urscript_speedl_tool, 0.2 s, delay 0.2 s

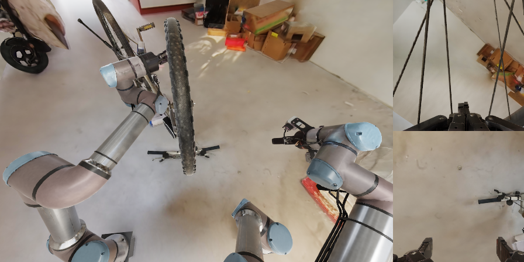R 429 559 340, -6 88 48, -99 -1 -10, 87. L -72 323 647, 80 -3 60, -44 65 62, 0. Camera 1175, 3 82 57, 100 -4 0

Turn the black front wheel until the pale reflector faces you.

speedl(in_tool([0.000, 0.000, 0.000, 0.00, 0.00, 0.00]), a=5) # right
rq_move(1) # right
speedl(in_tool([0.012, -0.228, -0.101, 0.17, 0.03, 0.94]), a=5) # left
rq_move(255) # left
